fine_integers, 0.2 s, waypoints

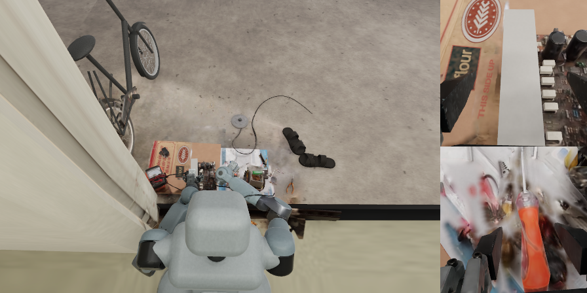R 564 -105 35, 40 -25 -88, -60 -80 -4, 56. L 534 157 119, 77 6 -64, 8 -100 0, 86. Camera -119 9 1451, 54 -1 -84, 2 -100 3
56411,-10514,3467,27920,-9412,7144,5555,53440,15659,11868,-28164,-1133,-13212,8608

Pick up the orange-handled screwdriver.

56441,-10713,2245,27847,-9379,7140,4649,53448,15642,11881,-28156,-1127,-13213,8540
